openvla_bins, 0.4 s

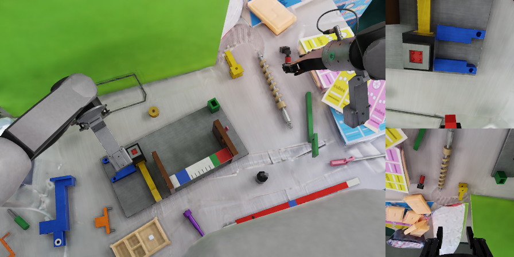R 230 -148 778, -24 -14 96, -88 44 -16, 38. L -255 -19 922, -15 13 98, -82 54 -20, 18. Camera 928, 0 -34 -94

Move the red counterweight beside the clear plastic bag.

128 128 128 128 128 128 139 95 157 114 124 133 142 0
